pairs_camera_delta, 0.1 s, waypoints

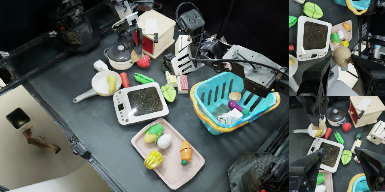R 82 -112 705, -49 -17 85, 81 -46 38, 60. L -24 -133 760, 45 86 24, 37 6 -93, 38. Camera 772, -1 -58 -82

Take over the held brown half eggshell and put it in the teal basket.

R: position x=-16 y=-13 z=-18 rotation rx=+2.6 ry=-2.8 rz=-2.9 | L: position x=+28 y=-13 z=-26 rotation rx=-5.7 ry=-0.5 rz=-5.4 grip=-7
